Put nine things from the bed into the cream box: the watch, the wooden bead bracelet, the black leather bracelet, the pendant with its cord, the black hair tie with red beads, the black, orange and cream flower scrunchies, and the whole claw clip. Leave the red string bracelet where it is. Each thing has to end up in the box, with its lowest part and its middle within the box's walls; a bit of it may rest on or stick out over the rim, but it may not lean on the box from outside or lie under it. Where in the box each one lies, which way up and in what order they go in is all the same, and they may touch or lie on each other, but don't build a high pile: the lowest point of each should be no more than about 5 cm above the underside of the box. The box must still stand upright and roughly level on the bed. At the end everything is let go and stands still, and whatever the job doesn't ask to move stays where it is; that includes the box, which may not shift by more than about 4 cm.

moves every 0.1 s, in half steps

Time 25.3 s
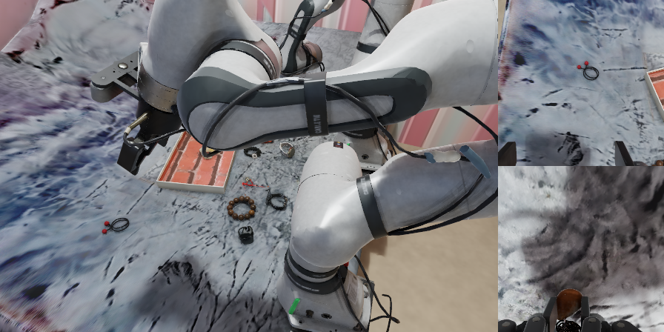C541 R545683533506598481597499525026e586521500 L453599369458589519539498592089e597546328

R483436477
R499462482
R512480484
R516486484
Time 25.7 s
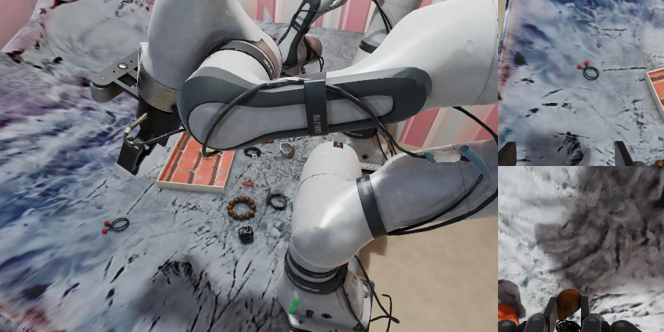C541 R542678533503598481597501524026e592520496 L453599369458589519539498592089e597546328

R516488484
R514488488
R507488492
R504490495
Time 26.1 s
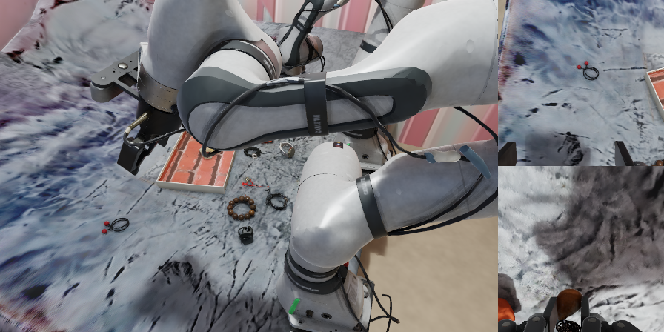C541 R544677531506598480597499523026e594520495 L453599369458589519539498592089e597546328

R502494499
hold
R502502503
R502504503
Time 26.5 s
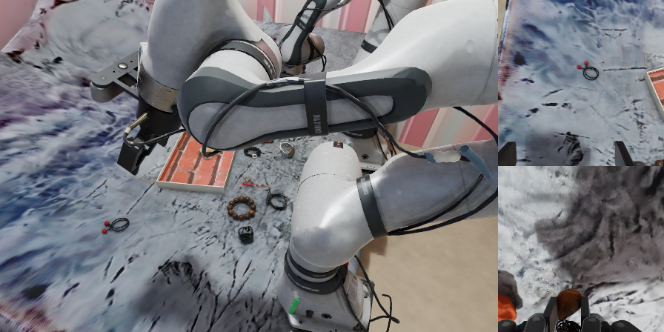C541 R544676531505598480598500522026e596520494 L453599369458589519539498592089e597546328

R502504503
R499504503
R499504503
R499504503
R499504503
R499504503
R499504503
R499502503
R497502504
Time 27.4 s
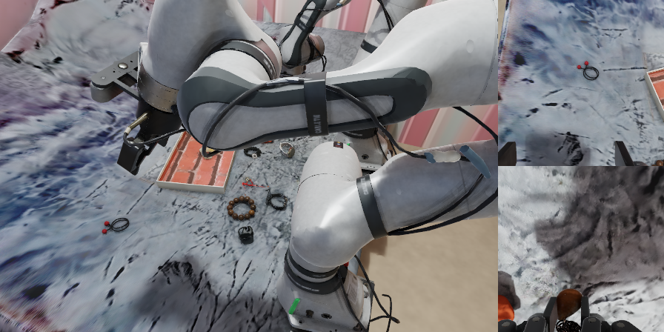C541 R545677530505598480598499522026e596520494 L453599369458589519539498592089e597546328

R497500504
R496500505
R497500504
hold
hold
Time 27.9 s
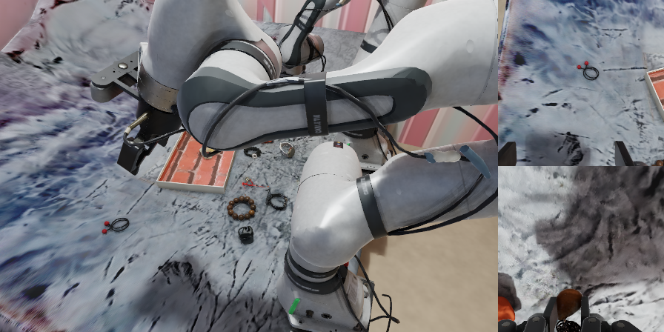C541 R544677531505598480597499522026e596520495 L453599369458589519539498592089e597546328

hold
hold
R483486494502492503490
R465472487503484505490
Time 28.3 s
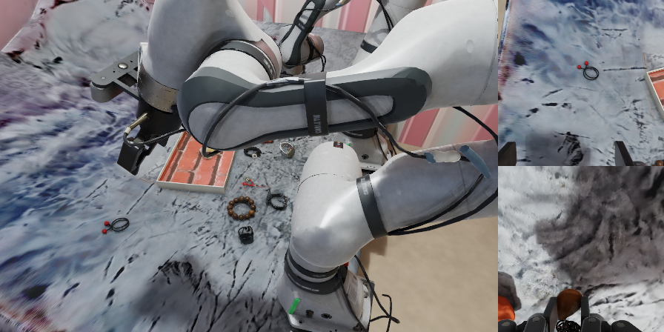C541 R544677531505598480597499523026e595520495 L453599369458589519539498592089e597546328

R439466477504478507490
R421462464504472507490
R411462455501470506490
R409468452501470506490
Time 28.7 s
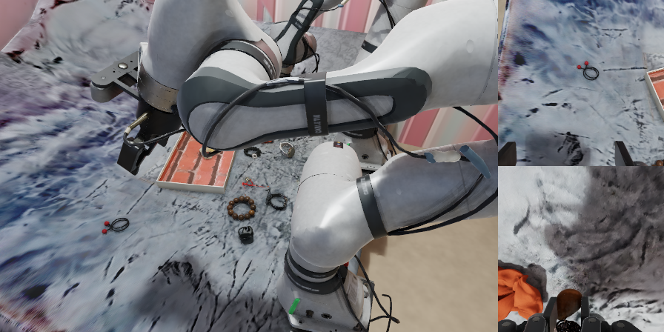C541 R533672528504599485593502538026e595520493 L453599369458589519539498592089e597546328

R409472452498472505490
R409478452498472505490
R429486459497478504490
R428492460497478502490
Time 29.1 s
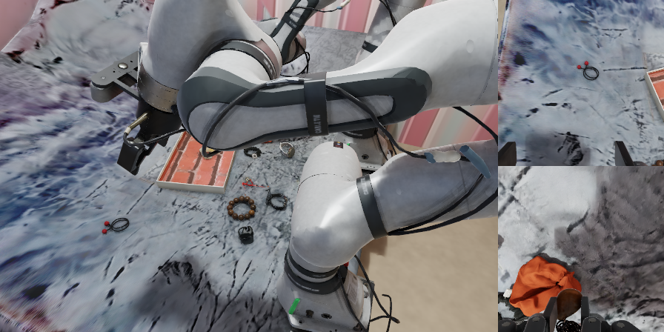C541 R520669523503599488586503551026e592520492 L453599369458589519539498592089e597546328

R424494458497478502490
R413494454497474502490
R427496458497480502490
R424496458497480502490
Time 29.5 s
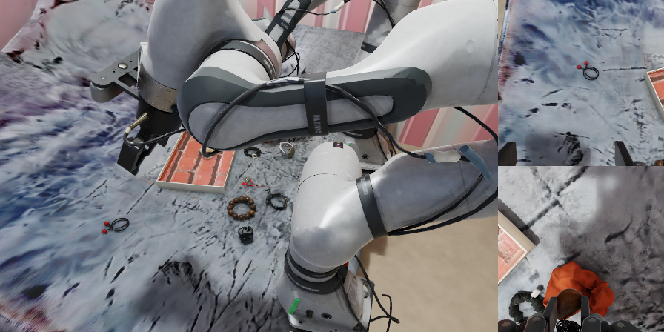C541 R509668519503599490579504562026e586520492 L453599369458589519539498592089e597546328

R421496457497478502490
R413494454497474502490
R428494460497480502490
R426496457496478500490
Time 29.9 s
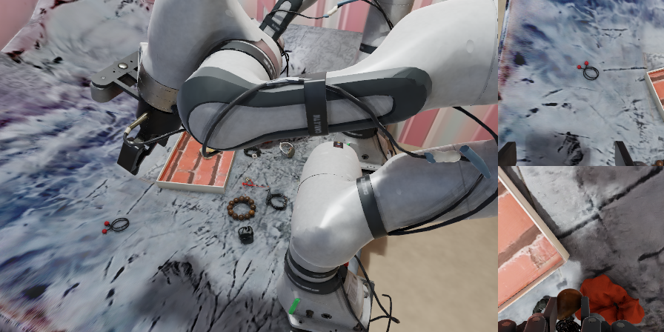C541 R498667515502600492570505571026e580522492 L453599369458589519539498592089e597546328

R423496456496476500490
R415494454498474501490
R428496460497480499490
R427496458499478498490
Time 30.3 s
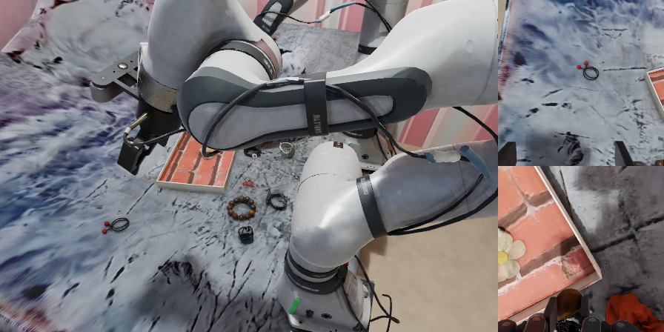C541 R487666510501600492561506579026e574523492 L453599369458589519539498592089e597546328

R423496460499474498490
R414494461500472500490
R430496465502476499490
R429496466502476499490
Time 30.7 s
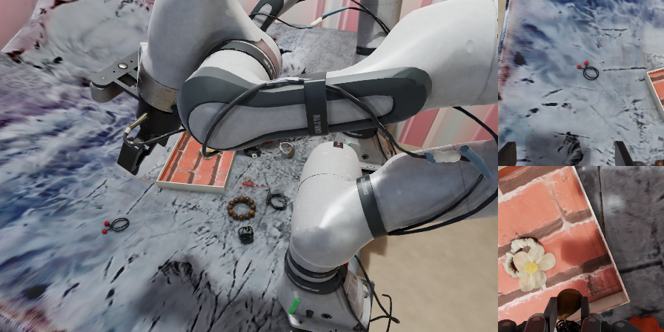C541 R475664505500600493551506586026e568526492 L453599369458589519539498592089e597546328

R425498464502474499490
R416496460502470499490
R430496465501476497490
R428504465503476496490
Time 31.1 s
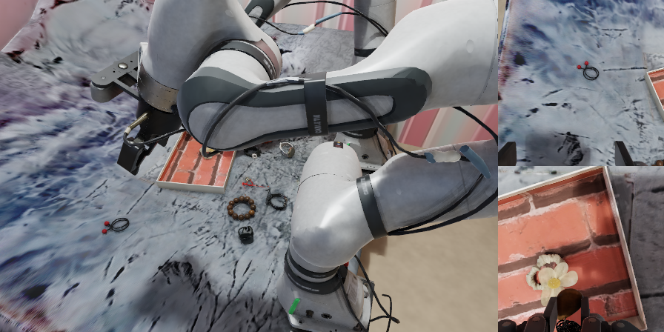C541 R466664501499600495541505591026e562528491 L453599369458589519539498592089e597546328

R422510463503474498490
R413514459503470498490
R428514465503476496490
R430528465503476496490
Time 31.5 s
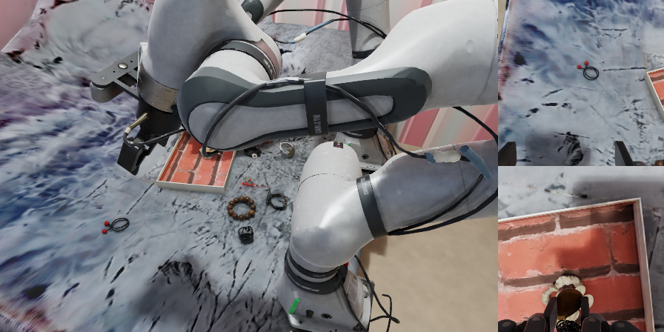C541 R455664497499600497528503596026e555532491 L453599369458589519539498592089e597546328

R430542468503474498490
R426554466503470498490
R440546469501476497490
R448560472502476499490
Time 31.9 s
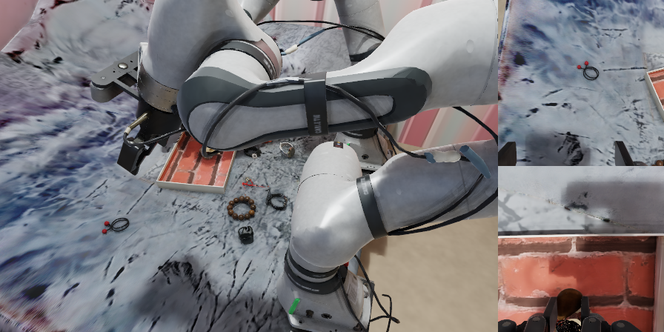C541 R445671494499600499515501599026e545539491 L453599369458589519539498592089e597546328

R455568477502476499490
R460572481503476501490
R464558481501480502490
R470554483501486502490
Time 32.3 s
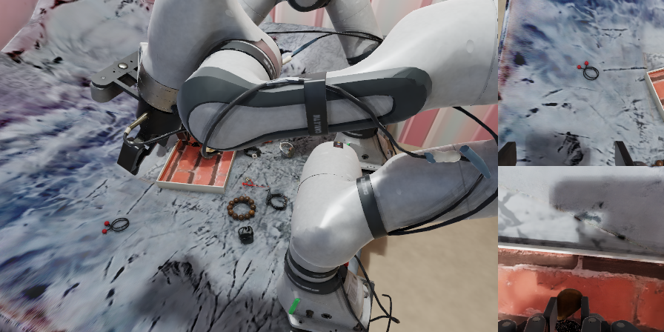C541 R442680493501600501505499600026e539545491 L453599369458589519539498592089e597546328

R475546484499492503490
R480540484
R482534485
R485528485
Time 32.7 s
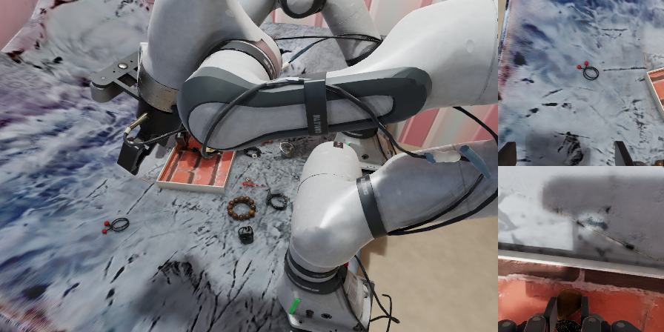C541 R440687492501600501502499600026e535550491 L453599369458589519539498592089e597546328

R486520487
R488516486
R488518486
R488524486
R488530486
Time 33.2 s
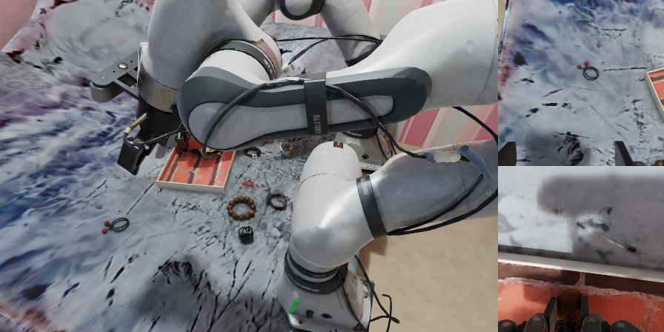C541 R440688492501600501502499600026e535551491 L453599369458589519539498592089e597546328

R488528486
R489526488
R490522487
R490520487
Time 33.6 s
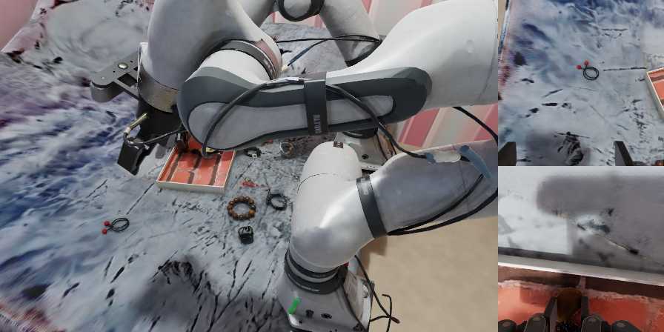C541 R440689492501600501502499600026e534552491 L453599369458589519539498592089e597546328

R490518487499498503519
R490516487499498503519
R491514489499498503519
R495508491499500503512
